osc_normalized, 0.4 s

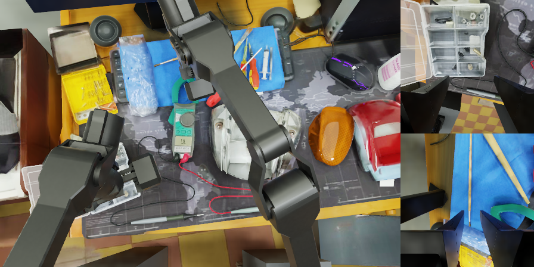R 519 20 90, 43 13 -89, -85 -26 -45, 24. L 226 164 71, -1 -1 -100, 34 -94 0, 69. Camera 152 1 752, 27 -1 -96, -3 -100 0

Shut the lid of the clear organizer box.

[0.002, 0.005, 0.003, 0.000, 0.000, 0.000, 0.44, -0.001, 0.000, -0.002, 0.000, 0.000, 0.000, -0.61]
